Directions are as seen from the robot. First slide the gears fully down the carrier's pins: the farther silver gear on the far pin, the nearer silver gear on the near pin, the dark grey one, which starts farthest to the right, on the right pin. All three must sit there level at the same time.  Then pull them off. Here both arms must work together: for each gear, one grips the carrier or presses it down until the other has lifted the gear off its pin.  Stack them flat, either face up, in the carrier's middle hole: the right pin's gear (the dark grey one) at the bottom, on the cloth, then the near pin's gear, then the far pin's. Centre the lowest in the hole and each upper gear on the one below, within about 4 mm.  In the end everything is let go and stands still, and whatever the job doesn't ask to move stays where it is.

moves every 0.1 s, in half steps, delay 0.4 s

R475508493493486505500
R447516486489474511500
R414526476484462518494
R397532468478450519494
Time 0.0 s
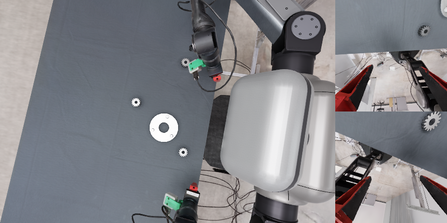C586 R549687306533594496479512597099 L522690181519598503524493597099

R391536465475448521493
R391536465477450521495
R391536467477450521493
R389536465477450521495
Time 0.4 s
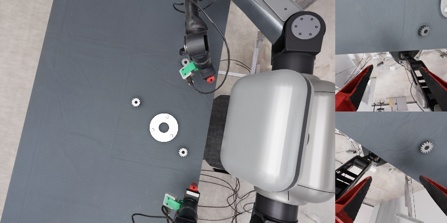C586 R537690303525597494455517588095 L522690181519598503524493597099

R389536467477450521494
R391536467475448521500
R391536467476450519493
R391536467478452519495
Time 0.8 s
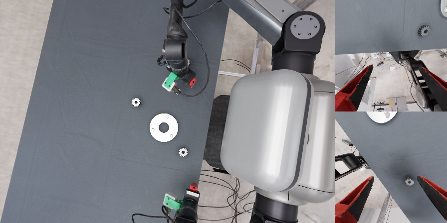C586 R517696297515598485425521563087 L522690181519598503524493597099

R394538463478450519494
R394540463477448521500
R403540466482464514500
R411540467489480507500
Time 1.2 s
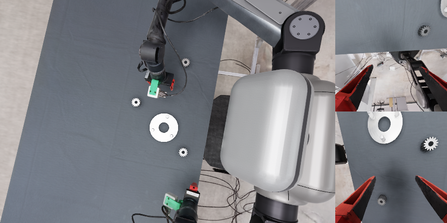C586 R491703290507595471403513520079 L522690181519598503524493597099

R427538469496490503500
R441534471
R470522480
R491510489
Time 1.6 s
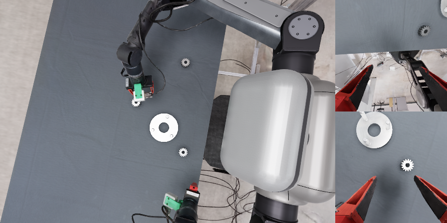C586 R472709285506591460401501489074 L522690181519598503524493597099

R502504496
R502504500
R502504502
R502504502
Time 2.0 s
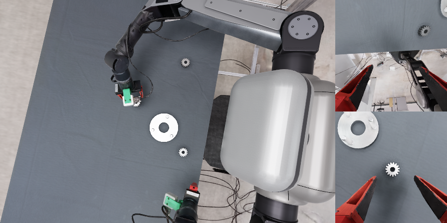C586 R460714280506591459401500484074 L522690181519598503524493597099

hold
hold
hold
R503522492
R504544484
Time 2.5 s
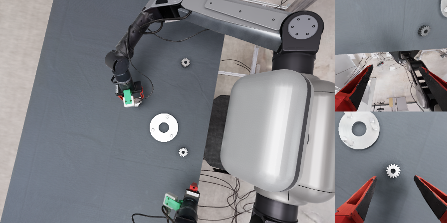C586 R460715280507591458401500484074 L522690181519598503524493597099

R509558479
R511558473
R507546477498500500488
R504538484498500500488
R501520492500500500493
R501508494
